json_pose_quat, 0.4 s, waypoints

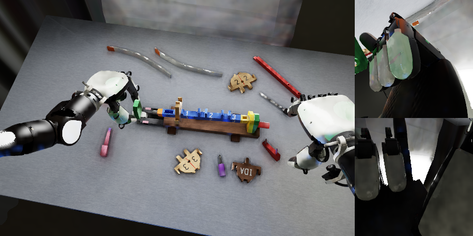R 395 -205 181, 12 51 -85, -99 -5 -17, 87, tips 35 131 69, 38 19 82, 24 77 -1, 40 74 -13, 55 71 -26. L 469 185 47, 0 -67 -74, 100 1 0, 38, tips 19 -104 84, 22 -43 89, 15 -74 13, 32 -73 3, 49 -72 -7. Camera 152 16 750, 40 6 -92, 14 -99 0
{"right": {"position": [0.395, -0.205, 0.181], "rotation": [0.236, -0.711, 0.649, 0.131], "gripper": 0.087, "thumb": [0.035, 0.131, 0.069], "index": [0.038, 0.019, 0.082], "middle": [0.024, 0.077, -0.001], "ring": [0.040, 0.074, -0.013], "little": [0.055, 0.071, -0.026]}, "left": {"position": [0.469, 0.185, 0.047], "rotation": [0.256, 0.658, 0.662, -0.253], "gripper": 0.038, "thumb": [0.019, -0.104, 0.084], "index": [0.022, -0.043, 0.089], "middle": [0.015, -0.074, 0.013], "ring": [0.032, -0.073, 0.003], "little": [0.049, -0.072, -0.007]}}

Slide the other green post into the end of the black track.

{"right": {"position": [0.433, -0.118, 0.151], "rotation": [0.242, -0.711, 0.646, 0.136], "gripper": 0.049, "thumb": [0.038, 0.117, 0.070], "index": [0.041, 0.032, 0.081]}, "left": {"position": [0.475, 0.216, 0.041], "rotation": [0.269, 0.641, 0.676, -0.245], "gripper": 0.005, "thumb": [0.021, -0.092, 0.081], "index": [0.023, -0.052, 0.086]}}
